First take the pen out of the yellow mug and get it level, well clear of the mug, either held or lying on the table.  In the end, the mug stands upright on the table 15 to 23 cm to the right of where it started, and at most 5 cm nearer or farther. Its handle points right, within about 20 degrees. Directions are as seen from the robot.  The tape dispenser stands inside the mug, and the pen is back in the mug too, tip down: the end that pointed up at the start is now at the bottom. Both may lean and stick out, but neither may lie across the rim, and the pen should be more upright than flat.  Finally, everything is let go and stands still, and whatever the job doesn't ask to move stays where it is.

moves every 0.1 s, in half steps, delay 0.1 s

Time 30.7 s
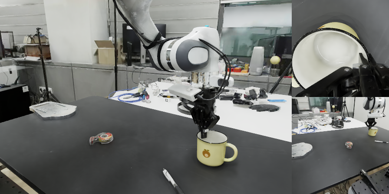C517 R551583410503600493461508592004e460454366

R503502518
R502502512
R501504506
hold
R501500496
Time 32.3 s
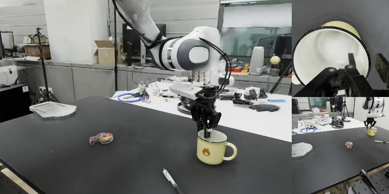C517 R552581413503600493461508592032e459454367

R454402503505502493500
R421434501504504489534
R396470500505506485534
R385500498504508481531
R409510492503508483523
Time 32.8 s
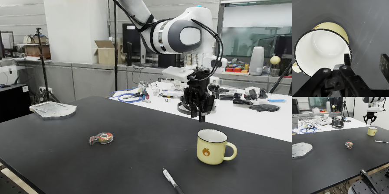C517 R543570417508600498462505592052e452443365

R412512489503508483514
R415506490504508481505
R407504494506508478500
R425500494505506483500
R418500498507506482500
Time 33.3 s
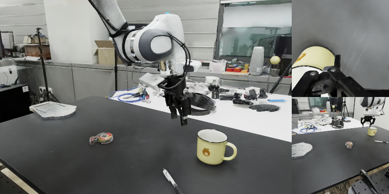C517 R528573418516599500466505594066e442437367

R416500498506506480500
R408502500508506478500
R424500499507504482500
R419502502507504482500
R417500502509506482500
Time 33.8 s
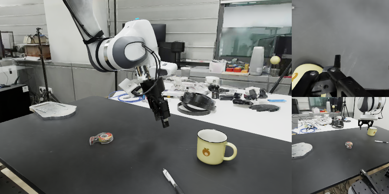C517 R514576419525597503468505595066e432434369

R409502504510506478500
R425500505509504484500
R420502506509504484500
R422504507509504482500
R414506509510506480500
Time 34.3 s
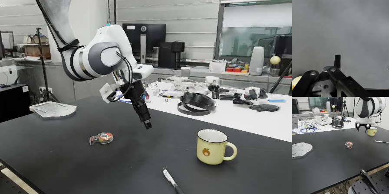C517 R500577421533594505472505596066e419434372

R432506507509504482500
R428512508509504482500
R430512508508506480500
R423514511510508478500
R441510510508506480500
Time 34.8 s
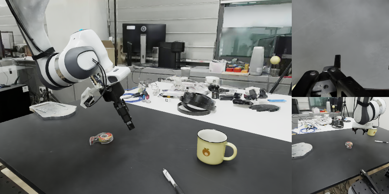C517 R485579422541591507475504597066e403436375

R435512513510504480500
R435512511510504478500
R427510512511506475500
R445506511510504480500
R441508512510502478500
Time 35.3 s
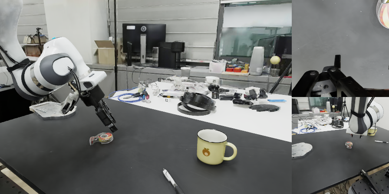C517 R470581424549587508478503597066e383443375

R439508512510504478500
R435508513511504475500
R445506511508504480500
R451506508506504480500
R462504505507504482500
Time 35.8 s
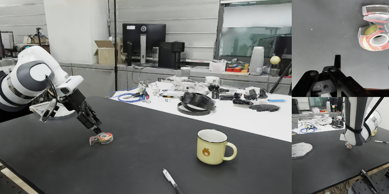C517 R458584426557581511479502598066e364452370

R469502508507504484500
R472502512507504486500
R476500513506504487500
R482500512506502489500
R484500511504502491500
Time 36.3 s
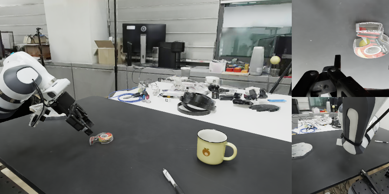C517 R452585426562578511481502598066e353459364

R485500509504502491500
R485500509504502491500
R484500509505502493500
R487500509505502493500
R493498507505502495500
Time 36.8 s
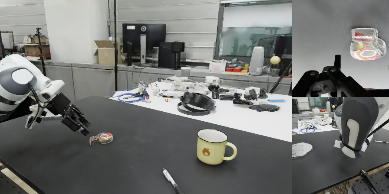C517 R449585427564576511481502598066e349462362

R497498507505502495500
R499498506505502495500
R499498506
R499498506
R499498504
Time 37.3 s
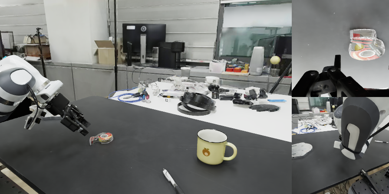C517 R448585428565575512482501598066e347464360

hold
hold
hold
hold
R504518499498496502500
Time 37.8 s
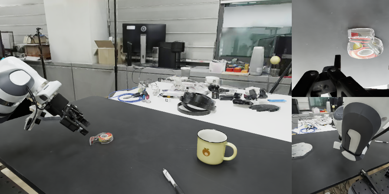C517 R448585428567574512482500598066e346466360

R506532499498492502500
R508544498498488502500
R511538502500488502500
R511536506500488502500
R510532508500488502500
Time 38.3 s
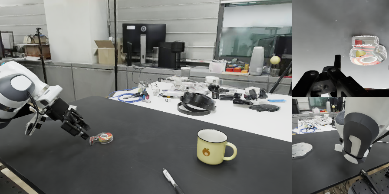C517 R449589427566574513480500598066e347468362

R506530509498488502500
R504528507498488502500
R504528507498488502500
R504526507498486502500
R504526507498486502500
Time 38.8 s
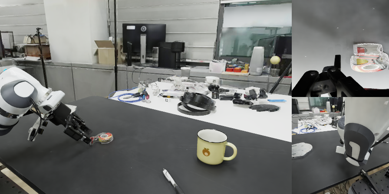C517 R451593427566573516477500597066e348471365

R504520507498488502500
R502516508498490502500
R500510508498492502500
R497508507499492504500
R495508507499492504500
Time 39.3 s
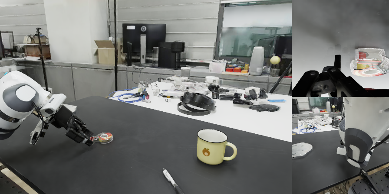C517 R451595427566573517475500597066e350472367

R497508505499492504500
R496506503499494504500
R496504503
R494500501
R492498500
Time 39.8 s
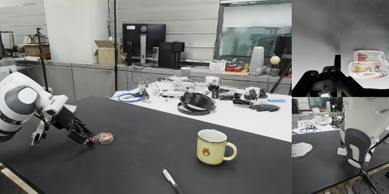C517 R452596428565574519472500596066e351472369

R492498500
R493498497
R497498495
R500500492
R504500491
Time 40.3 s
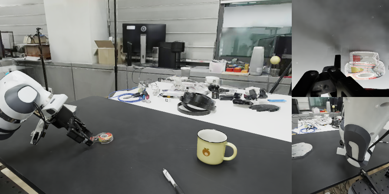C517 R450596429564575520471499596066e352471369

R503500493
R504500497
hold
hold
hold
R500500500500500498460
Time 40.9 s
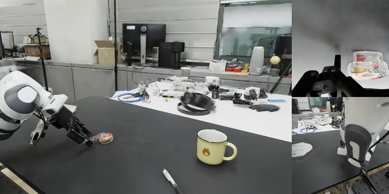C517 R451596427564575519472500596066e352470369

R500500500500500498460
R500500500500500498460
R500500500500500498460
R500500500500500498460
R500502500500500498460
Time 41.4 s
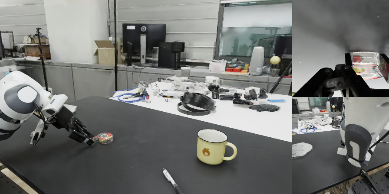C517 R451596428564575519472500596040e352470369

R500500500500500498460
R500500500500500498460
R500466500496494503490
R500434500495490507490
R510412498489478518490
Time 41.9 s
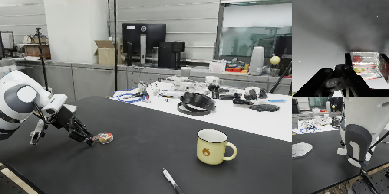C517 R451594428564574519469502595040e355466370

R515400493485470529490
R534412485481466536490
R555424481480464541490
R570434484482464542490
R577440487483462540490
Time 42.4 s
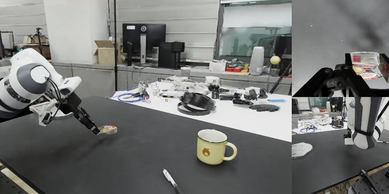C517 R458584425552584517453511587040e373447372

R553450498494470530490
R551450500493470526490
R550456496486468523490
R538466499487474519490
R559456501485472515490
